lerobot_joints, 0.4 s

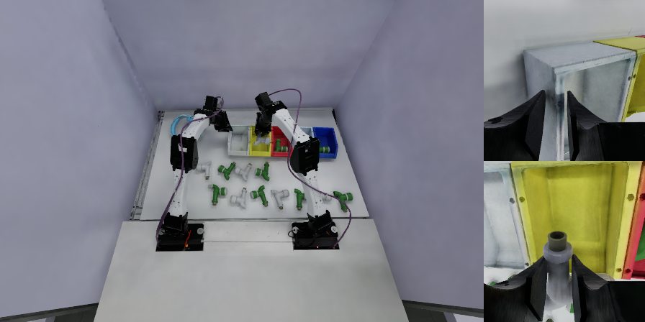R joints 24 138 137 -64 2 31, 485 -71 120, 39 13 -91, -9 -98 -18, 24. L joints -13 140 125 -37 23 -27, 551 95 79, 45 -49 -74, -3 -84 54, 22. Camera -197 32 965, 52 -1 -86, -1 -100 0
{"right_j1.pos": 24.2, "right_j2.pos": 138.4, "right_j3.pos": 137.0, "right_j4.pos": -64.1, "right_j5.pos": 2.5, "right_j6.pos": 31.3, "right_grip.pos": 25, "left_j1.pos": -13.4, "left_j2.pos": 140.5, "left_j3.pos": 124.6, "left_j4.pos": -37.4, "left_j5.pos": 22.6, "left_j6.pos": -26.9, "left_grip.pos": 23}

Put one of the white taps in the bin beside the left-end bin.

{"right_j1.pos": 23.9, "right_j2.pos": 141.7, "right_j3.pos": 144.8, "right_j4.pos": -66.8, "right_j5.pos": 1.2, "right_j6.pos": 33.5, "right_grip.pos": 11, "left_j1.pos": -13.4, "left_j2.pos": 140.5, "left_j3.pos": 124.6, "left_j4.pos": -37.4, "left_j5.pos": 22.6, "left_j6.pos": -26.9, "left_grip.pos": 3}
